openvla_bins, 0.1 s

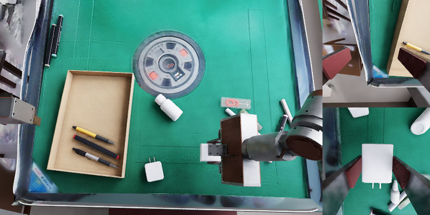R 139 121 673, -32 21 92, 3 -97 24, 47. L -379 35 673, 2 24 97, 100 2 -2, 84. Camera 763, -2 -24 -97

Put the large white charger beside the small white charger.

112 139 130 128 128 128 10 128 128 128 128 128 128 255
